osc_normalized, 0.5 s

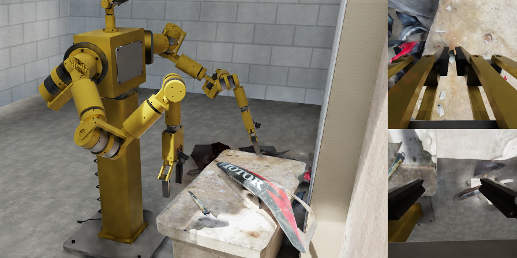R 425 -470 184, -2 0 -100, -2 -100 0, 91. L 553 303 43, 31 8 -95, 27 -96 1, 11. Camera 941 -1677 886, -32 88 -34, 94 34 0

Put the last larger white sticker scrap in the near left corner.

[0.000, 0.000, 0.000, 0.000, 0.000, 0.000, -1.00, -0.511, 0.169, -0.010, 0.000, 0.018, 0.089, 0.87]
